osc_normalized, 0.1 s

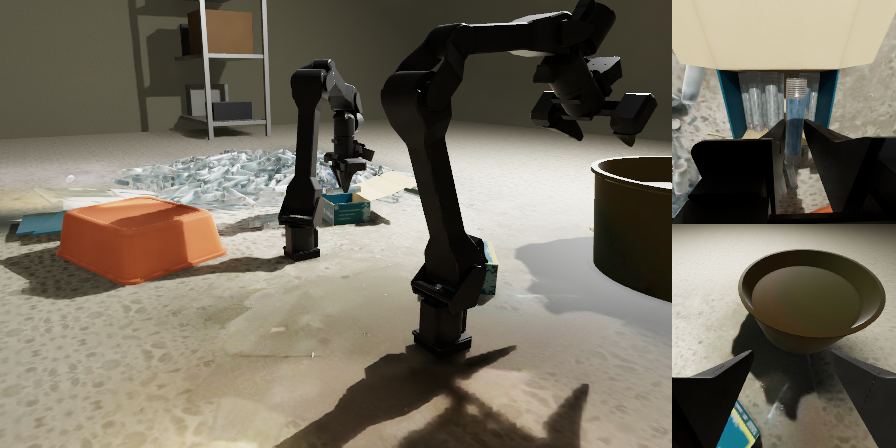R 351 -222 289, 76 1 -65, 2 -100 0, 86. L 243 443 92, 0 -1 -100, -20 -98 1, 17. Camera -483 -732 389, 49 82 -28, 86 -51 0

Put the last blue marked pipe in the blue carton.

[0.000, 0.000, 0.000, 0.000, 0.000, 0.000, -1.00, -0.017, 0.008, 0.003, 0.000, 0.000, 0.000, 0.76]
